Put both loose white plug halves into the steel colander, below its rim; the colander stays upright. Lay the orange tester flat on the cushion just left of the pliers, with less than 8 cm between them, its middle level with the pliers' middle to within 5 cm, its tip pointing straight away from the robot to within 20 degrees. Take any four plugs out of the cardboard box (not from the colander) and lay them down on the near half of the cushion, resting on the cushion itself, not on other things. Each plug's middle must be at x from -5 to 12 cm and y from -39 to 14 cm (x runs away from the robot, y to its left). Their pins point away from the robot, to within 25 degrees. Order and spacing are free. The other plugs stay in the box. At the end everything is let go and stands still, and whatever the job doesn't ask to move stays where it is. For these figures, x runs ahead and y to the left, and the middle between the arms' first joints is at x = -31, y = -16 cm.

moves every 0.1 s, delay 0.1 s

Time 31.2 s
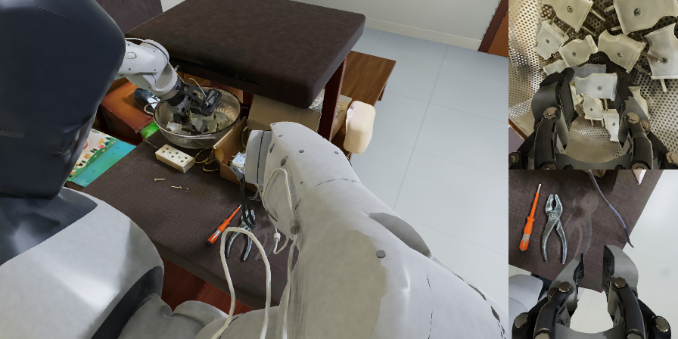C545 R515647367506591541599499487020e521557270 L458672464537589526462540416041e380580402

L502502501501501500514
L501500500501501500513
L501501499500501500510
hold
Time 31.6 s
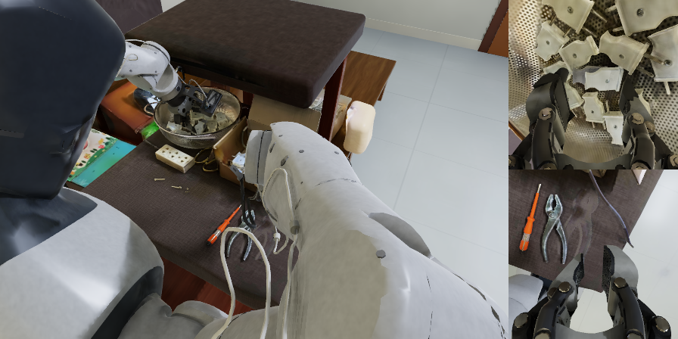C545 R515647367506591541599499487020e521557270 L459672465537589526462540417052e381581402

hold
hold
hold
R496502510499495499500 L496486495
R492504521498490498500 L491473490
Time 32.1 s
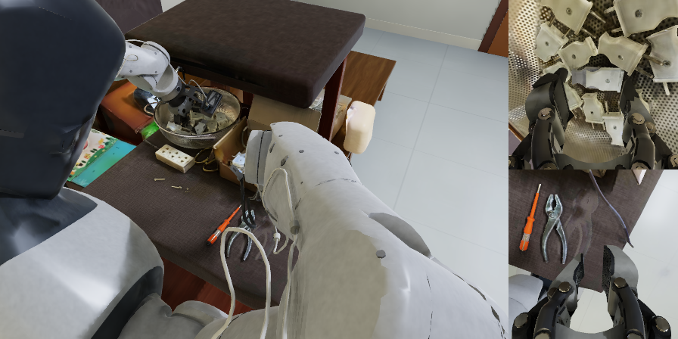C545 R514648368505591541599499490020e521557272 L458671464537589525461540417052e379579401

R493504519498492498500 L492474492
R493505518497492498500 L491476488
R491506521497489497500 L488475482
R493505519497490498500 L490476485e478489492
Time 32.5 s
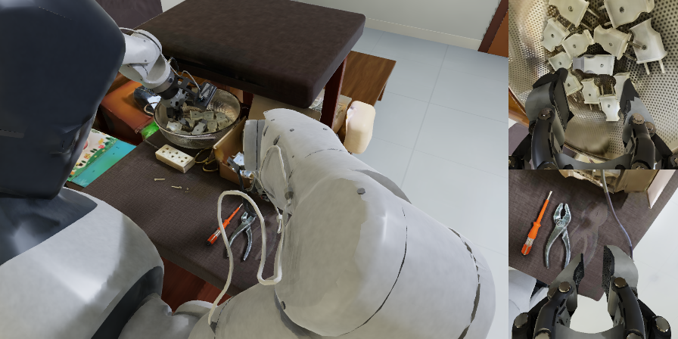C545 R511649377503592538600496504020e521556282 L455660458537589526461540417052e373574398

R491506521497489498500 L490482483499499500500e478492493
R490506528497487497505 L490485477
R488507530496485497507e501508538 L490487473498499500500
R488508530496485497505e502511537 L489491472497498500500
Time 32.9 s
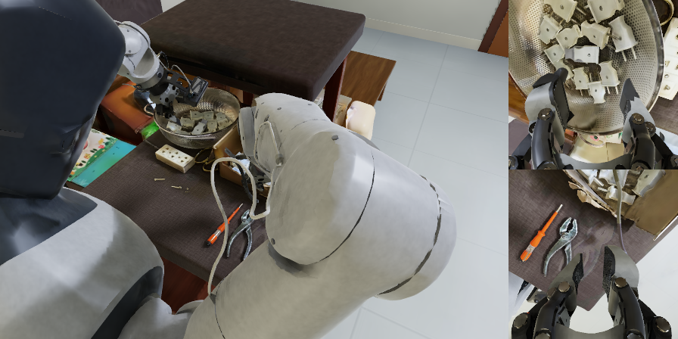C545 R507651386500594534597492522024e520557295 L451654450536590525462538416052e365569395

R487508531497485499505 L484493475496498500500
R487508531497485499500 L480492478496498500500
R488508531497485498505 L475491487496498500500e470504493
R487508531498485498500 L472492493497498500500e469507495
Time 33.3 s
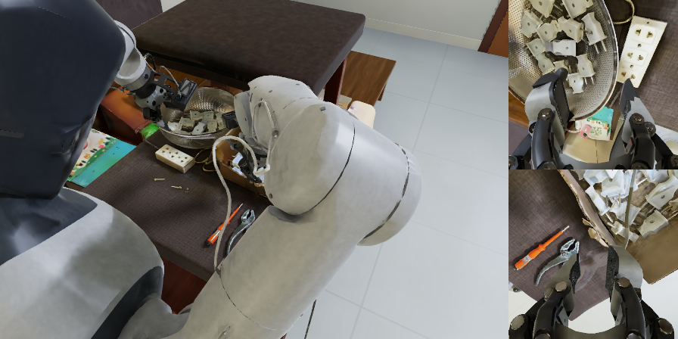C545 R502654399494596529590492543030e519561309 L443651441534592520464533413052e357567391

R487508531498485498505 L471492500497498499500
R487508531498485499500 L471492502496498500500
R487507531498485499500e496522532 L470492505496497500500
R487507530498485499500e496524532 L471491507497497500500
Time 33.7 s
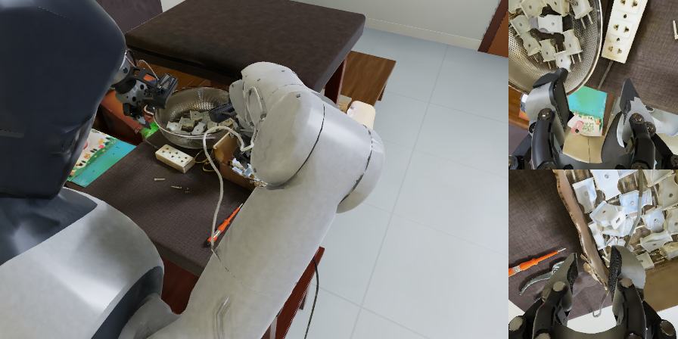C545 R497656411491597525578492562034e516567321 L431649441534593516466528410052e347570389

R490505519499491500500 L482495505
R492505517500493500505 L485496504e487508498
R493504518499491500505 L482496503499499500500
R492505518499491500500 L483495503
